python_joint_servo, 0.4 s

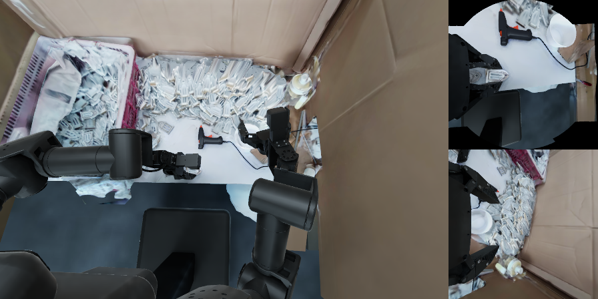R joints 4 -20 -20 -139 -2 76 37, 476 -336 213, 79 21 -58, 27 -96 2, 108. L joints -56 17 -84 -106 38 73 -15, 313 -100 19, 1 -37 -93, -100 -1 0, 37. Camera 200 -234 802, 26 1 -97, 6 -100 0
right.servo_j([0.078, -0.349, -0.357, -2.434, -0.031, 1.333, 0.649])
right.gripper.move(0.108)
left.servo_j([-0.969, 0.294, -1.472, -1.851, 0.666, 1.275, -0.254])
left.gripper.move(0.037)

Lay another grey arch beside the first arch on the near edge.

left.servo_j([-0.968, 0.289, -1.484, -1.829, 0.654, 1.250, -0.258])
left.gripper.move(0.000)
